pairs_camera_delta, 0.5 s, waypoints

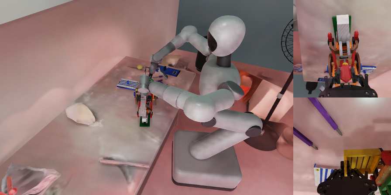R 5 -109 1552, -26 71 66, -4 67 -74, 5. L -12 24 1193, 1 39 92, -100 -4 3, 25. Camera 1016, 0 -75 -66

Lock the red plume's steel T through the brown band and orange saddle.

R: position x=-1 y=-1 z=+1 rotation rx=+0.2 ry=+0.0 rz=+0.1 grip=-5 | L: position x=+0 y=+15 z=+13 grip=-25
